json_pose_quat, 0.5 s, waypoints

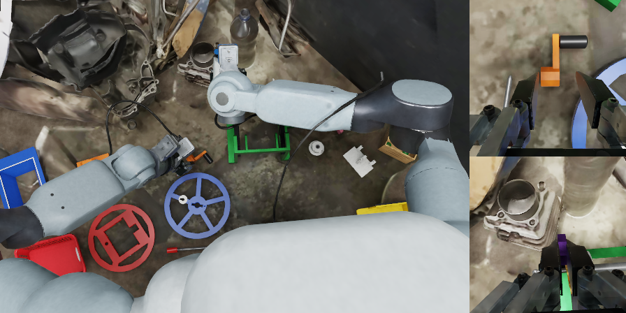R 566 27 219, 56 -1 -83, -6 -100 -2, 7. L 359 162 69, 23 -35 -91, -83 -56 0, 35. Camera 104 48 1194, 22 -2 -98, -9 -100 0
{"right": {"position": [0.566, 0.027, 0.219], "rotation": [0.003, -0.955, 0.030, -0.295], "gripper": 0.007}, "left": {"position": [0.359, 0.162, 0.069], "rotation": [0.102, 0.863, -0.457, 0.190], "gripper": 0.035}}

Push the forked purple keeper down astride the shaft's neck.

{"right": {"position": [0.559, 0.026, 0.219], "rotation": [0.002, -0.957, 0.030, -0.290], "gripper": 0.000}, "left": {"gripper": 0.034}}
